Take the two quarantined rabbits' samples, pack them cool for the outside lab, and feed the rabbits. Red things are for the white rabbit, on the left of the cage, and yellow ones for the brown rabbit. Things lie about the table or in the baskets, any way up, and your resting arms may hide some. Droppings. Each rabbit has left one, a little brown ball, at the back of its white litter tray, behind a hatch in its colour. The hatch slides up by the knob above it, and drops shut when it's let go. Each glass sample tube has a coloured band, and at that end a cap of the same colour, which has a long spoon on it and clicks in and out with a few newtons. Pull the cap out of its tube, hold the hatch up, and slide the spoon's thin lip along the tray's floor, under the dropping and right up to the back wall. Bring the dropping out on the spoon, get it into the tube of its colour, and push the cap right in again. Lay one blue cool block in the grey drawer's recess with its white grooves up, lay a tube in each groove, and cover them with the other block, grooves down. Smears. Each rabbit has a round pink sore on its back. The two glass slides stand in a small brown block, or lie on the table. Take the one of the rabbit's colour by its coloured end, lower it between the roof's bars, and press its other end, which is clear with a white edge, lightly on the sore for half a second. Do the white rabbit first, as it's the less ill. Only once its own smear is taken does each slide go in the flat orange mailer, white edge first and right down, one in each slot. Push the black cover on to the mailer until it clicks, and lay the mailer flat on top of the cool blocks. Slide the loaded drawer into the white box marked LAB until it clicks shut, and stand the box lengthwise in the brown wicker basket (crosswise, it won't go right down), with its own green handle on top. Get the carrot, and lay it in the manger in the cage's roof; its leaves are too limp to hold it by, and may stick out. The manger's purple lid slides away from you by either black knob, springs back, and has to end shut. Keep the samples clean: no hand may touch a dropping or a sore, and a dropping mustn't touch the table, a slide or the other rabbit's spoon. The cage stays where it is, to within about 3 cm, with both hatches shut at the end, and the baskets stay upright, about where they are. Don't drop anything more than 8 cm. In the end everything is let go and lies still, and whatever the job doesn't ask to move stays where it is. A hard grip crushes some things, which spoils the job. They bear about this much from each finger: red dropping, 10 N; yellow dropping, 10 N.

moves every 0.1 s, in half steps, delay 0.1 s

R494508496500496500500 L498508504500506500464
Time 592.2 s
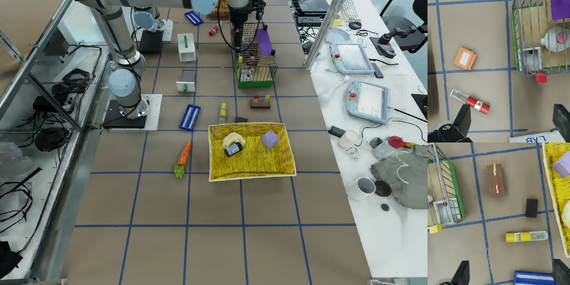C560 R529655462510599493487494401088 L530657598512599502496503400087

R486516494500490500500 L494516510500514500464
R466540484500476502500 L488540524502534502464
R448560475500464502500 L480558536502552502490
R422592463500444504500 L471588556504578504472
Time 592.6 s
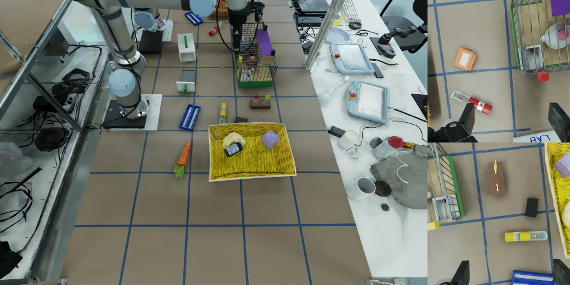C560 R527657461509599493492494401088 L529660600511599502490503401072

R399618453500430506500 L463614570504598504487
R381640445500418506500 L455634583506616504500
R371654440500410508500 L451648591506628506500
R363662438498406508500 L447654595506634506500
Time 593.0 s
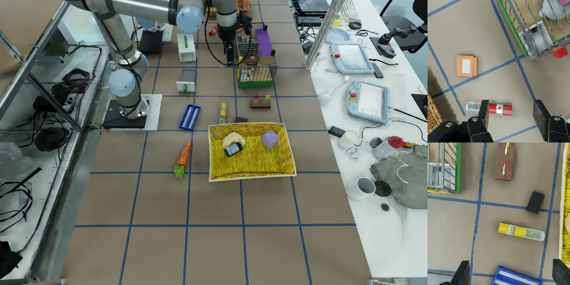C560 R516670456508600496519494402088 L525672608509600500454504411051

R361666436498402508500 L447658599506638506500
R359668436498402508500 L445660599506640506500
R357668436500400508500 L445660601506640506500
R357670436500400508500 L445662601506640506500
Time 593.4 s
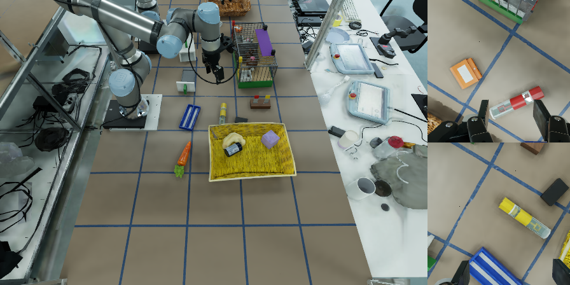C560 R499690448506600498556495417088 L519691619506600498413504451052

R357670436500400508500 L445664601506640506500
R365660440500408508500 L449654595506632506500
R373648444500414506500 L451644589506624506500
R395622453500428506500 L459618572506602504500
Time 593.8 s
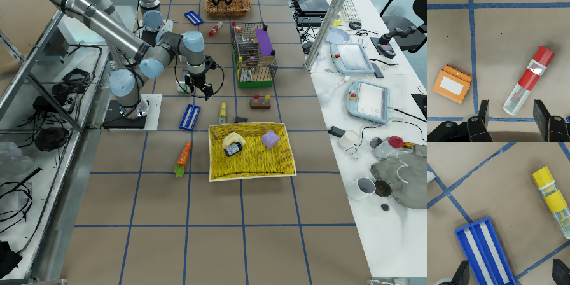C560 R482711440502600500585498447088 L513711631502600498400502507052

R414600461500440504500 L467596558504584504500
R442568475500458502500 L476566540504558502500
R462544482500474502500 L484542526502536502500
R480524490500486500500 L490524516502520502500
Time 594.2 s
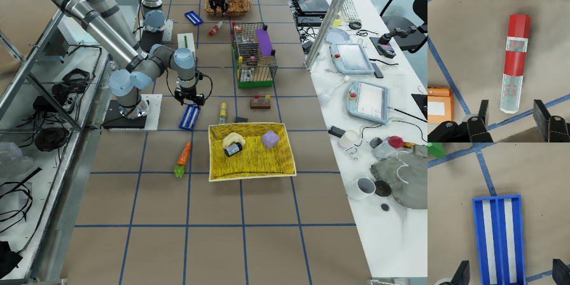C560 R471724435500600501596500470088 L509723639500600499410500543052

R490512494500492500500 L494512508500510500500
R496506496 L498506504
L498504502
hold
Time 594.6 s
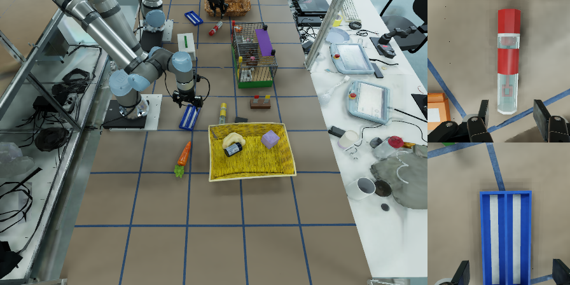C560 R470726434500600501597500475088 L508725640500600500413500548052

hold
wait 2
R500510500 L500510500
R498520502 L502520500
R498544502 L502544502
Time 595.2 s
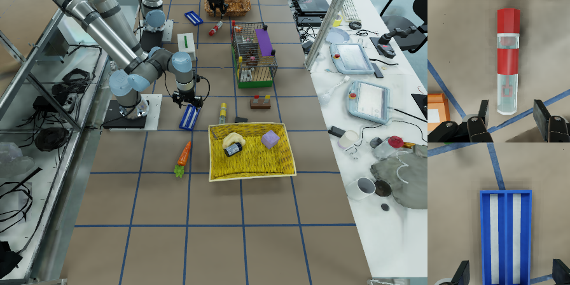C560 R470726434500600501597500475088 L508726640500600500413500549052

R498566502 L502564502
R498580502 L502574502
R498586502 L502578500
R498578502 L502566500
